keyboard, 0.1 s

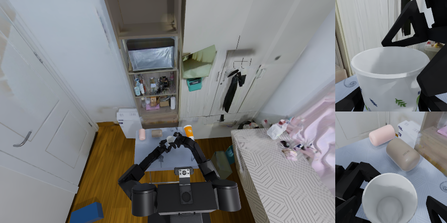R 13 1077 604, -77 46 44, 49 0 87, 87. L -3 1124 607, 73 -8 68, 68 0 -73, 60. Camera 1222, -2 76 66, 100 2 0

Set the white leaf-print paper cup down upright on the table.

R> a3 f2 w1 z2 L> x2
